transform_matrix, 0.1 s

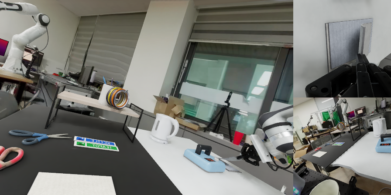R 510 -556 88, 72 -4 -69, 69 -7 72, 3. Camera 50 397 264, 88 -47 0, -44 -84 30
matrix: 0.075 0.690 0.720 0.510 0.997 -0.065 -0.041 -0.556 0.019 0.721 -0.693 0.088; gripper: 0.003

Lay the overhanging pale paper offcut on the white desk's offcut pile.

matrix: 0.063 0.690 0.721 0.509 0.998 -0.047 -0.043 -0.562 0.004 0.722 -0.692 0.053; gripper: 0.000
